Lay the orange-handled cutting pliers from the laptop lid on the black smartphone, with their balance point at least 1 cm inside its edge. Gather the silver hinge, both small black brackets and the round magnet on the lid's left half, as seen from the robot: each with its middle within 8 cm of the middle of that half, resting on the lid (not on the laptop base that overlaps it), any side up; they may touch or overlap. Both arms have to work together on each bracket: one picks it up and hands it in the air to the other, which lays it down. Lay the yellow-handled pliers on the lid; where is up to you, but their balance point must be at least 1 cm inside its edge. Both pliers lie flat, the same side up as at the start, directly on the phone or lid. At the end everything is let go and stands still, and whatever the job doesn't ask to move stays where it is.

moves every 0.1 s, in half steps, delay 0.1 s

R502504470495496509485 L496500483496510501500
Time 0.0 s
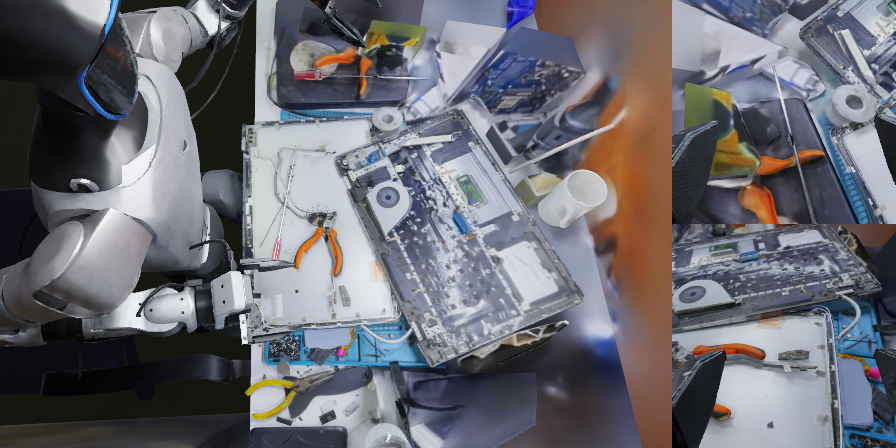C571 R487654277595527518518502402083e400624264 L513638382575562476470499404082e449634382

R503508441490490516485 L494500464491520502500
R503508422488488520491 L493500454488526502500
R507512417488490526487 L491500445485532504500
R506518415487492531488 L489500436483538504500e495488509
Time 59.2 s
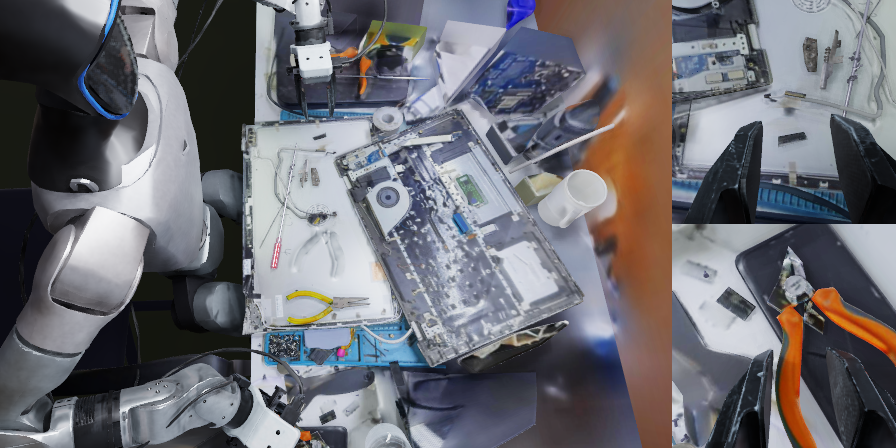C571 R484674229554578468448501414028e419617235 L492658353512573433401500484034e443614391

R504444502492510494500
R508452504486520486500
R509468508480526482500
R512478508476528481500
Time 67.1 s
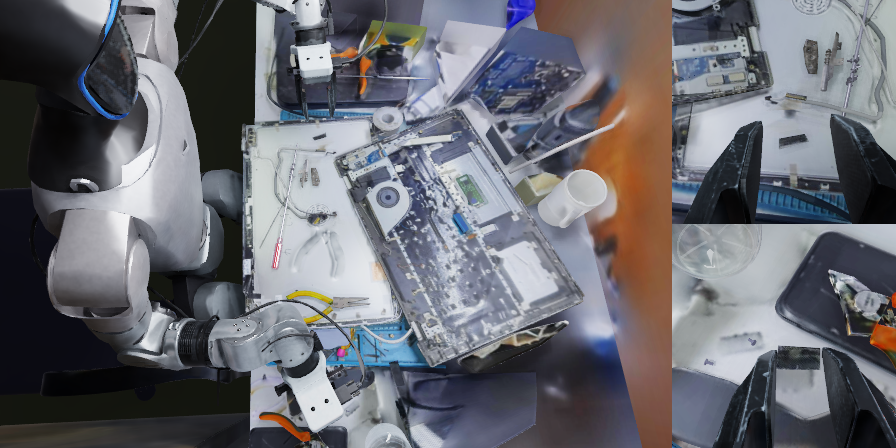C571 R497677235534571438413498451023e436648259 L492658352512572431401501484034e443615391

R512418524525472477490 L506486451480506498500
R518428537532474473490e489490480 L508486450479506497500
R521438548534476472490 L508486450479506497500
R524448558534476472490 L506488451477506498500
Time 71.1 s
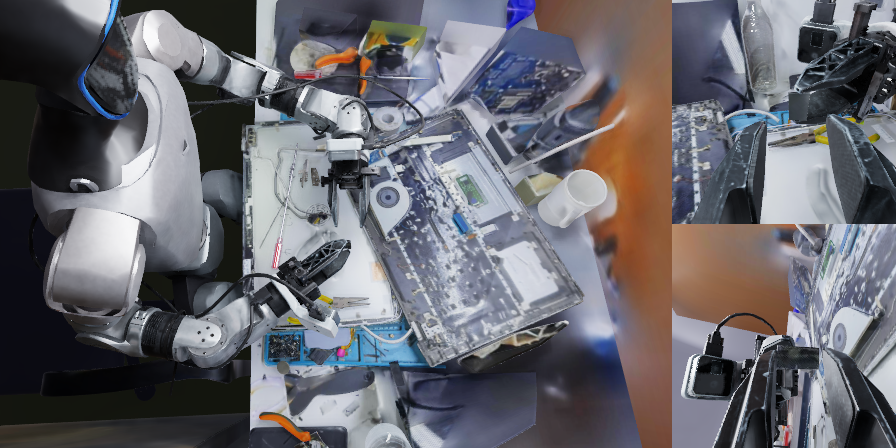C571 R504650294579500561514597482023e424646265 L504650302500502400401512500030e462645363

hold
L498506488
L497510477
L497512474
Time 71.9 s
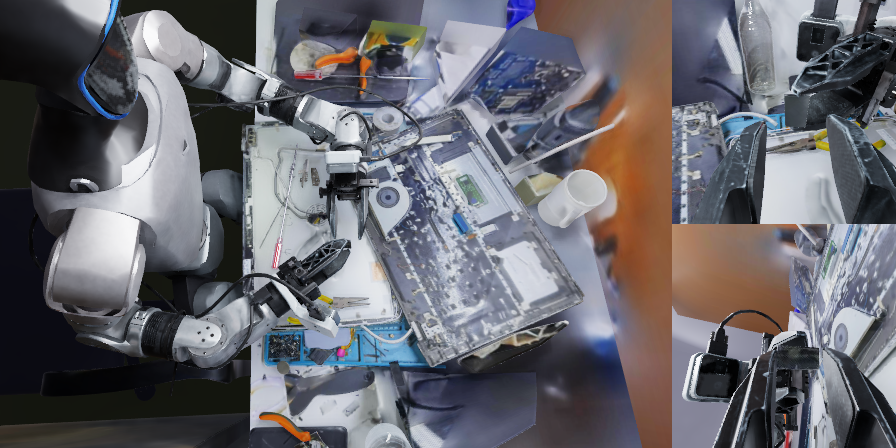C571 R504650294579500561514597482023e424646265 L503651297501501400401511500030e462646360

L499502483
L500500482
L499500483
L500500490
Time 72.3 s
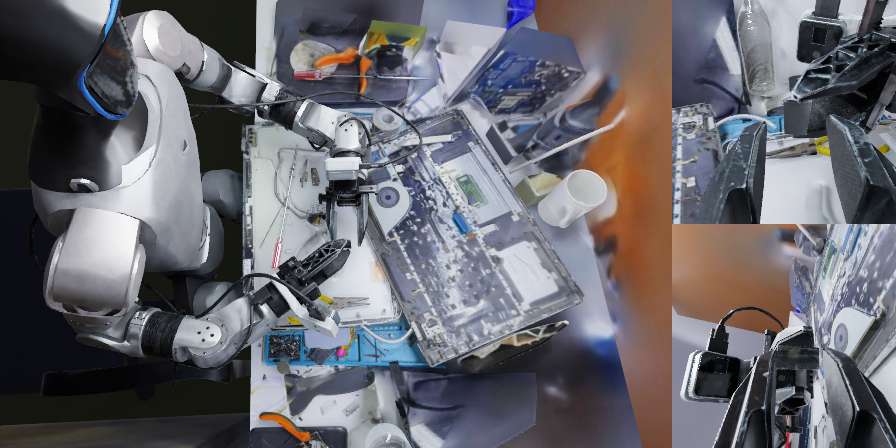C571 R504650294579500561514597483023e424646265 L503651295501502400401511499030e462646359

L501500494
L499500496
hold
hold
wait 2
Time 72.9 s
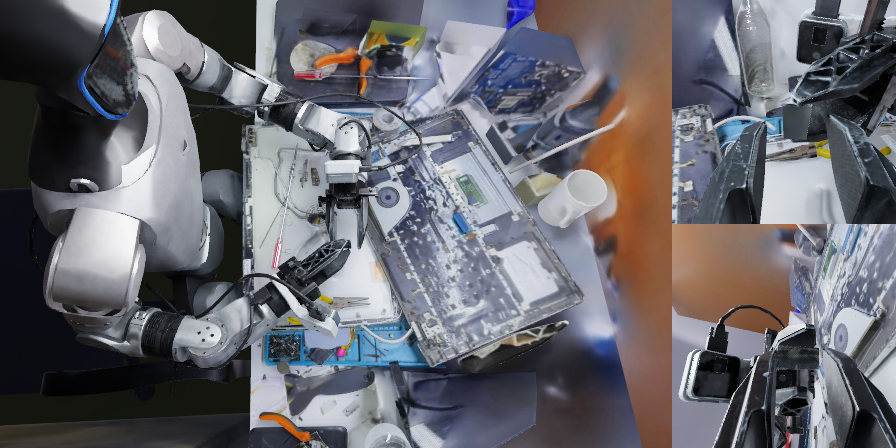C571 R504650294579500561514597482023e424646265 L503651294501502400401511500030e462646359

hold
hold
L502500499499500498470
L500500500500500500470
L501500502500500500484
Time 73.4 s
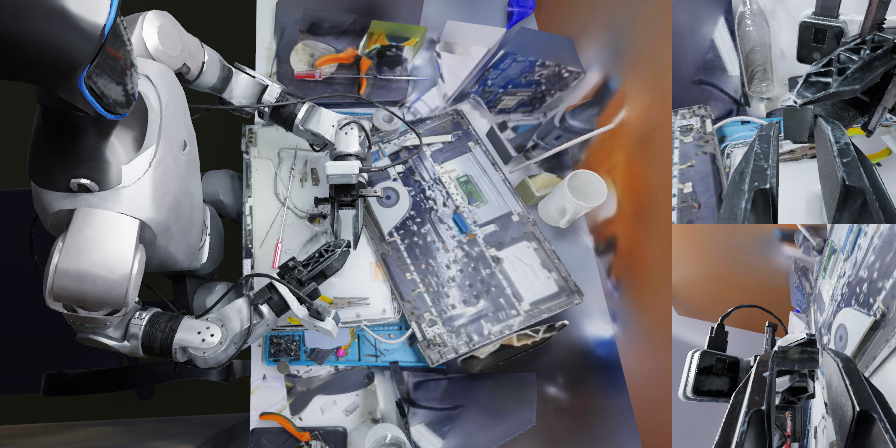C571 R504650294579500561514597482023e424646265 L503651294500502400401511500014e463646358

L500498500500500500488
L500500500500500500488
L500500500500500500488
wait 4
R500500500500500500514
R498500501500500500511
R500500500500500500509
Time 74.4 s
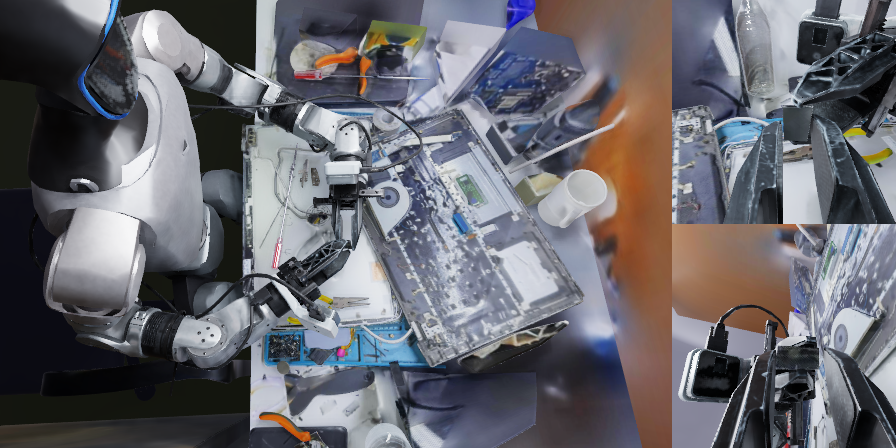C571 R504650294579500561514597482029e424646265 L503651293500502400401511500012e463646358

hold
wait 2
R479502481490498500500
R458502462482494500500
R460498455469490497500 L498500530509500498490
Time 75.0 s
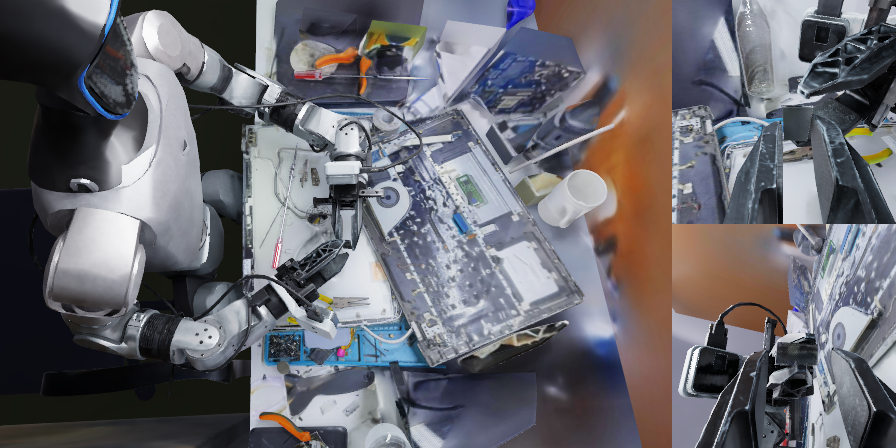C571 R502650292578502562514597479033e423645263 L503651293500502400401511500012e463646359

R474496459464488494500 L500500560519502498490
R481496461458486493500 L498498567530502499490
R480500460457486494500 L496494552536502499490
R480504457455486496500 L494494543540502498490
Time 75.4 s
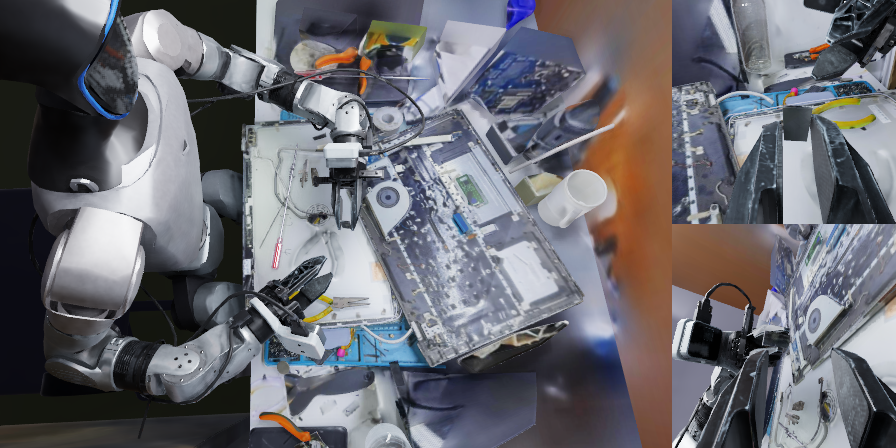C571 R497650286573514567519590461033e420640254 L502652302499516401401512503012e462643366

R482506456455488496500 L497496541542500497490
R481512451452488495500 L497500544542500497490
R478514448452488495500 L498502545544500497490
R478518445451488494500 L498502548544500497490
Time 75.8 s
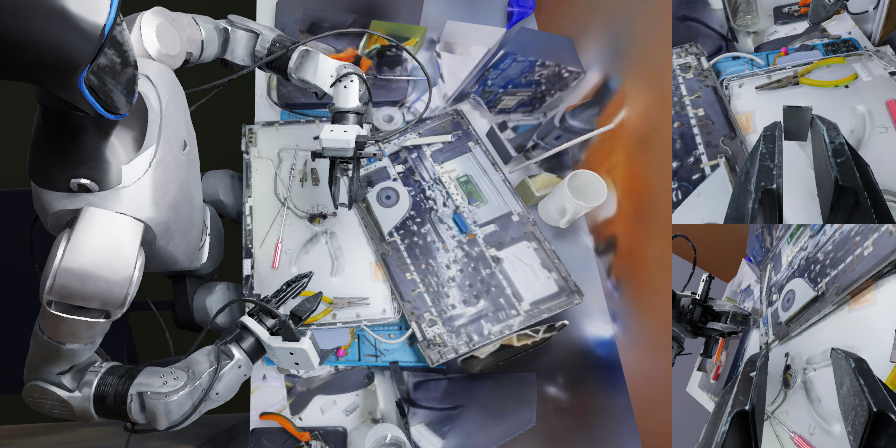C571 R492651280566529569527577442033e419634247 L501651310498540408401513508012e463636374

R480520444451488494500 L498504548544500497490
R485520447451488494500 L498506548544498497490
R489518449451488491500 L499506550544498497490
R489518452451490491500 L501508551546498499490
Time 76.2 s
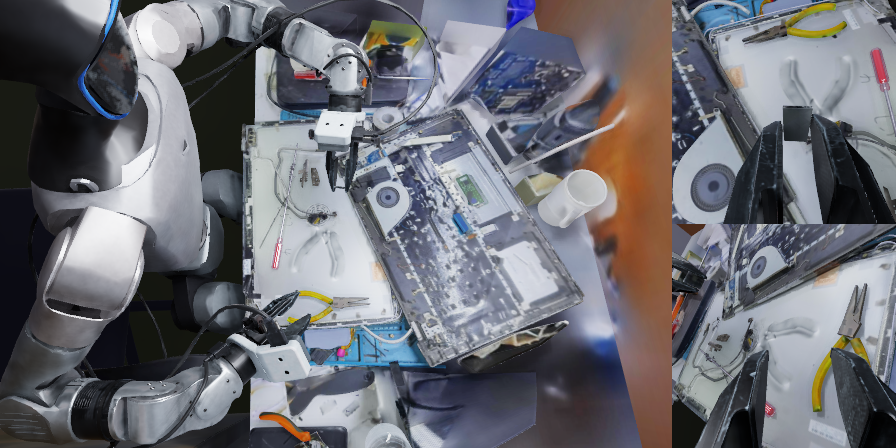C571 R488654273560546566535559427033e417628242 L500651317497563422402512513012e465628379

R489520452450490492500 L502510553547498498490
R490518454452490492496 L501518567543498499490
R493516454455490493500 L499524581538496500490
R495514460464492494500e494468487 L502522576531496500490
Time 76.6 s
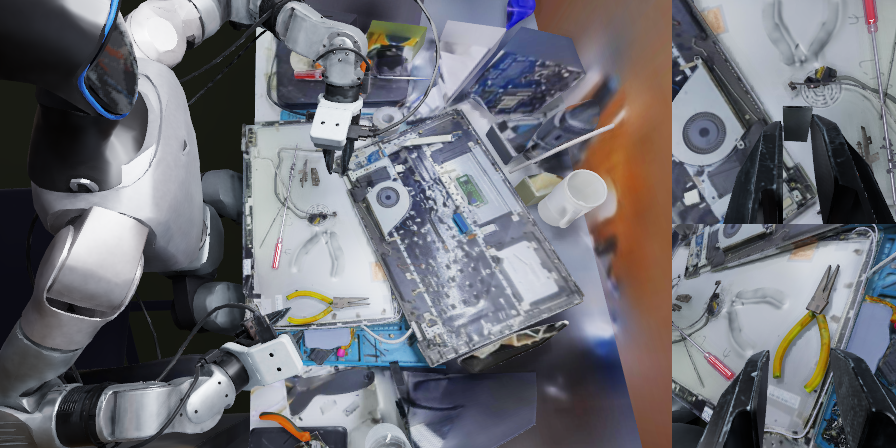C571 R485658268557559557543538418031e416623240 L499653326497581441402509517012e467621381

R497514461467492494500e494468487 L503524573528498500490
R495514463467492494500 L502530576528498500490
R495516460464494494500 L506534586530496499490
R497510468472496494500 L507524562520496499490
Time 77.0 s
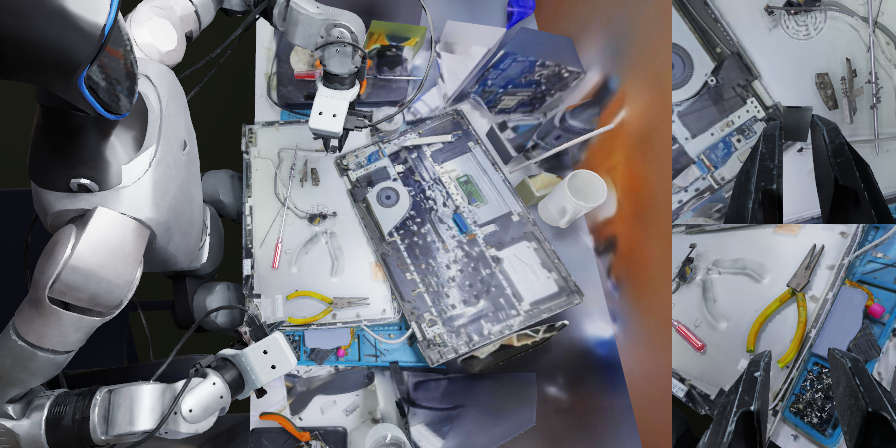C571 R483660264554567550549523416030e415619238 L498657338496590456402505519012e464618384

R496512467472496494500 L507530556517498499490
R495514463469494494500 L506536552517498499490e492486506
R494516461468494495500 L506540557520496499490e492486506
R497510468473494496500 L506528545514496499490
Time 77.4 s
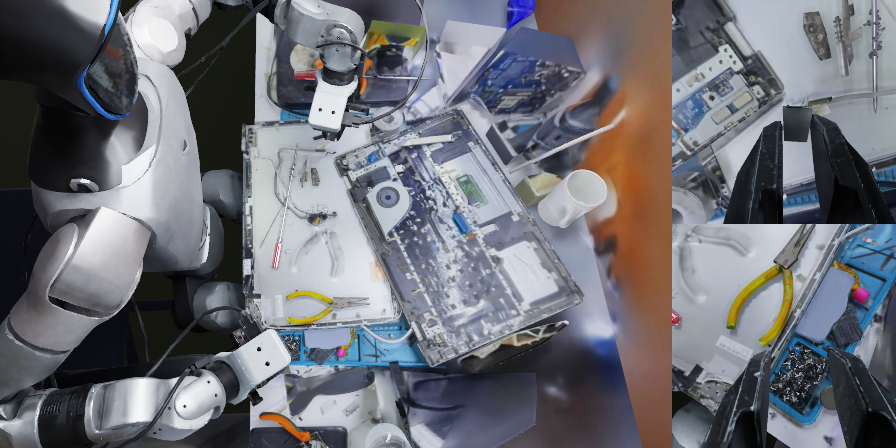C571 R481663260554572543553510416030e414616238 L497663346494594466402502521012e462616386

R501504476483498496500e501480492 L506528526507496499490
R503500479489500496500e502482493 L508526519505494496490
R504500483493502498500 L509528514503494497490
R504500483494504499500 L509522511
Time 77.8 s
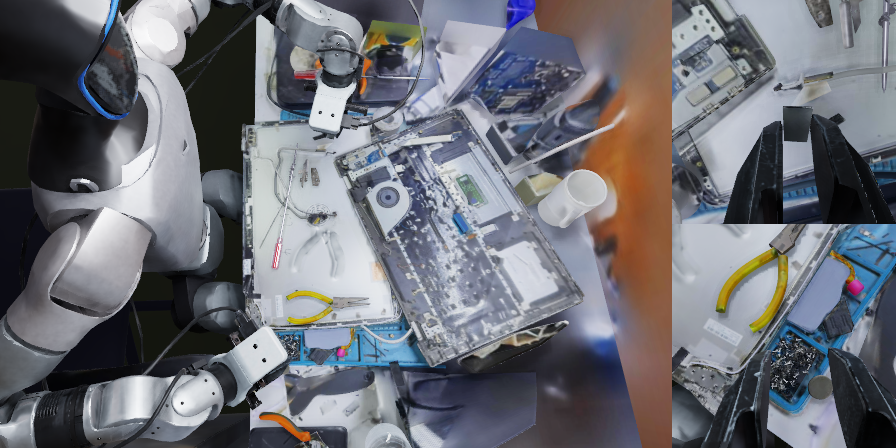C571 R480664259553575540556504418030e413614237 L497668349494595470402500521012e461616386

R503502482494504499500 L510520510
R503500482494504499500 L509518511
R503500485494502499500 L509516511
R502500490 L509514511
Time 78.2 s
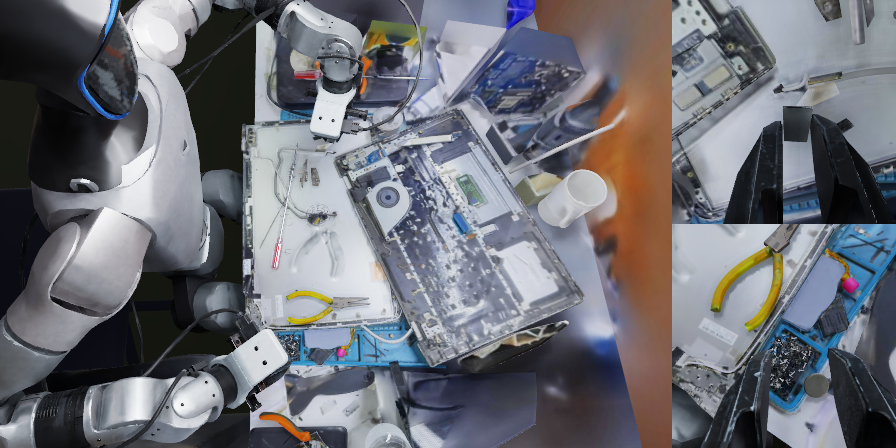C571 R481664258554575539556503417030e414614237 L497672349494595470402500521012e462618385

R501500494 L509514511
R501500494e502488496 L508510509502496499514
R500500497e503488495 L508506509502496499508
L508502509503496497505
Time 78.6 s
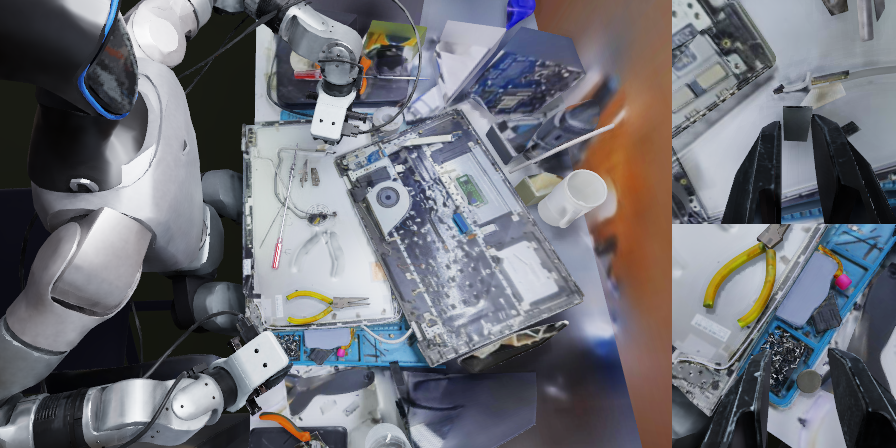C571 R481664257554576537555501417030e414613236 L497674349494595470402500521017e462619385

R501500504 L508500509
L508500509
L508500509
L506498508
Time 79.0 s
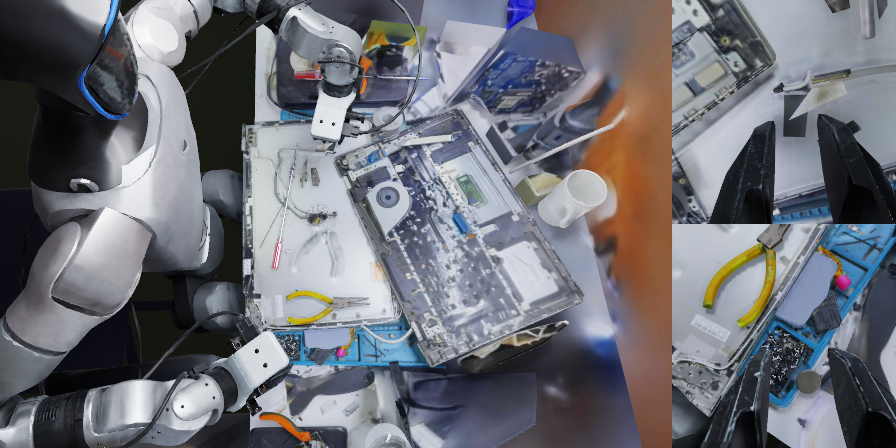C571 R481664257554576537555501417030e414612236 L497674350494596471402500520020e462619385

L505498506
L504498505
L503500503
hold
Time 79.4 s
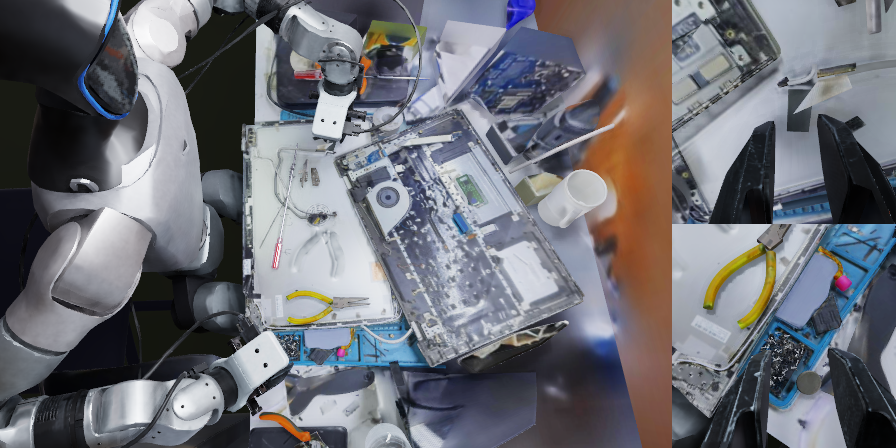C571 R481664257554576537555502417030e414612236 L498674350495596471402501520020e462619385

hold
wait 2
R500500500502498499500e498502501
R506502501502492499500e504508499
R508504501500482497500e510516497
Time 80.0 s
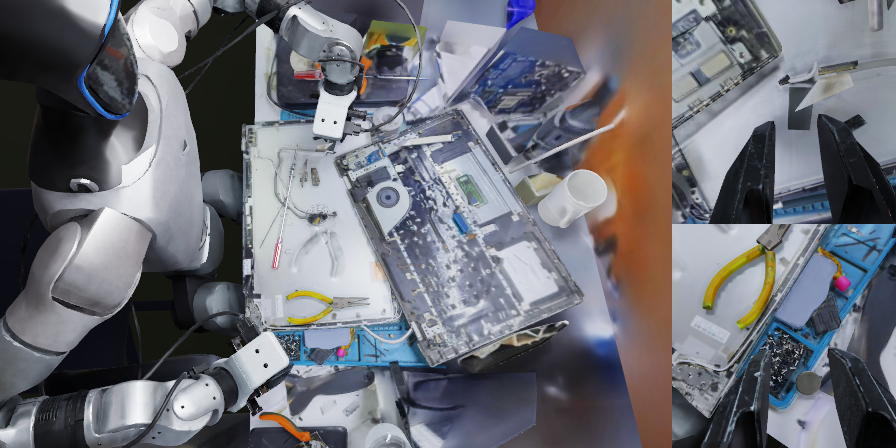C571 R481664257554575538556502417030e415613236 L498674350495596471402501519020e462619385

R512506498499472498500e519522495
R507510496497464500500e523524494
R502514493495458504500e531528493
R494518489494454508500e533528493
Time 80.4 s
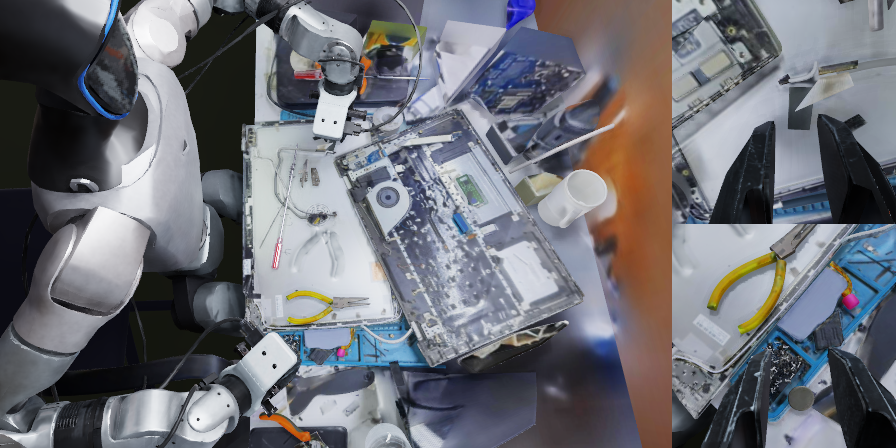C571 R483664258548574548569502428030e418616235 L498674350495596471402501519020e462619385

R487522485491454515500e536526494
R484524480488456517500e538524492
R478524477488460520500e536520494
R477520475488464520500e530516496
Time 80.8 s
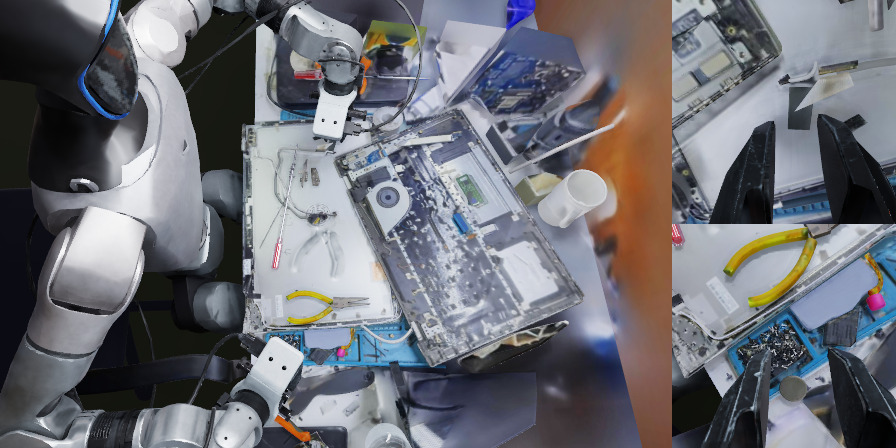C571 R482667256528578556586506449030e424621234 L498674350495596471402501519020e462619385

R478514477490472516500e526512497
R485510481492482512500e516506497
R493506488495492507500e507502499
R499502493
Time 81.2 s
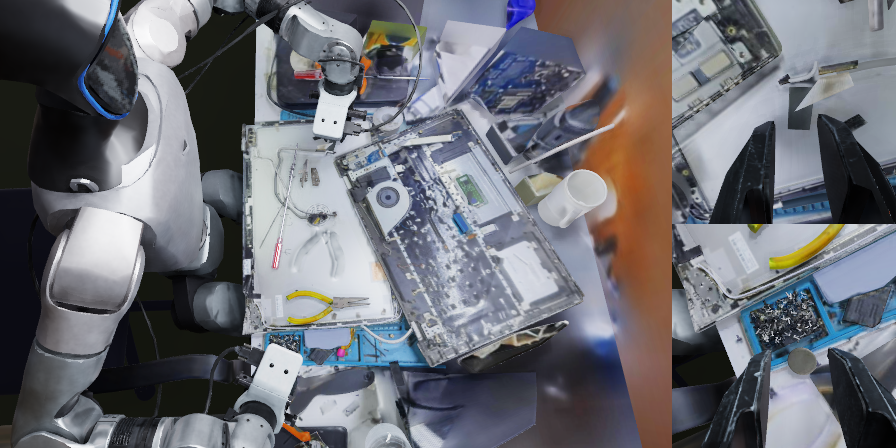C571 R479670253512582556592512462030e428623233 L498674350495596471402501519020e462619385

R502498496
R503498497
R503498497
R503498497
R503498497
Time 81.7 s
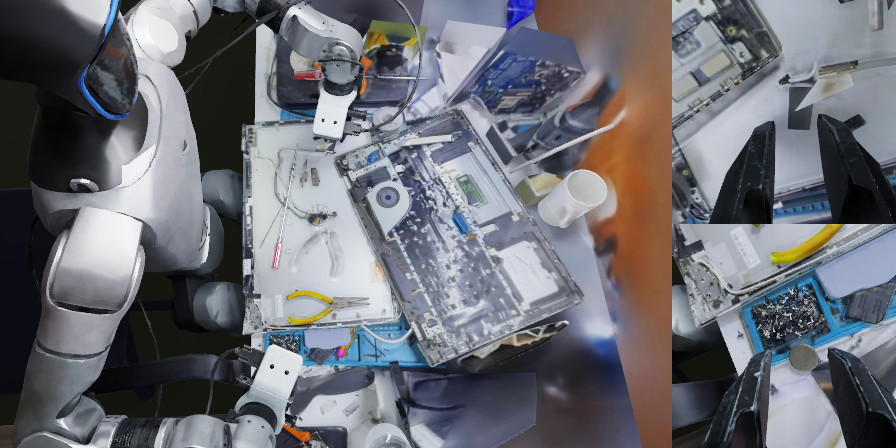C571 R478670252511583555592513462030e428623233 L498674350495596471402501519020e462619385

hold
hold
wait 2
R500514497 L500484500
R500530497 L500470500
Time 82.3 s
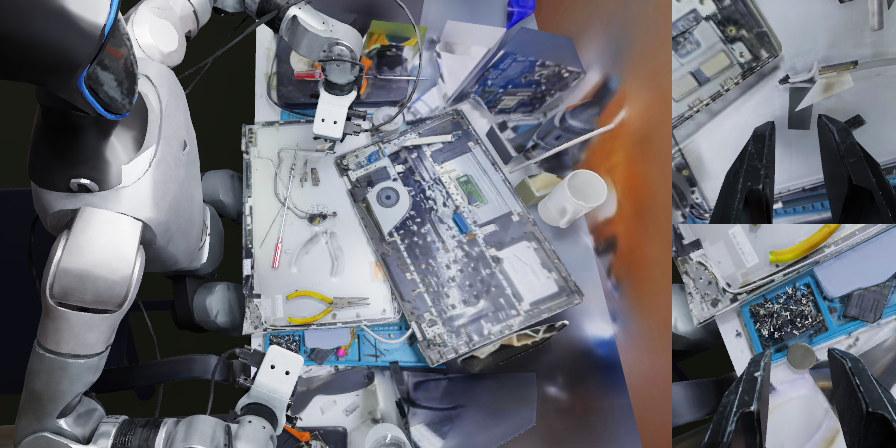C571 R479670252511583555592512463030e429624233 L498674351496596472402501519020e461619385

R499538498 L500458497484492500500
R497540500e506500498 L501454492472482500500
R496530501e506494495 L502454496462474500500
R496520501 L506454501462474500500
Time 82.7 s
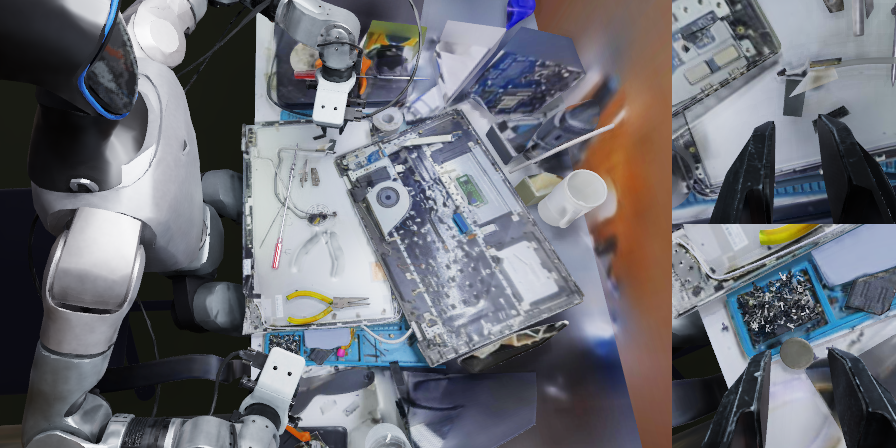C571 R479675251511584554592512463030e430625234 L497668352497593464401502512020e459616387

R498510507 L506466501470482498500
R498506504 L507470502472484497500
R497504503 L504476505472482497500
R497504503 L504476507475482498500
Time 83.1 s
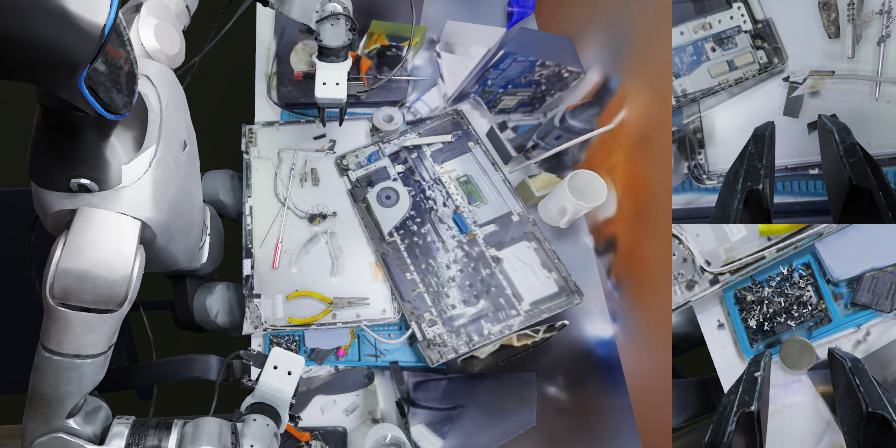C571 R479677252511583554593512464030e430624233 L497664353502586448400502499020e454614389

R497504503 L505478506477484498500
R498504501e501490494 L506478508480486498500
R497502500e502490493 L505480509479486499500
R497502500 L503480510480486498500
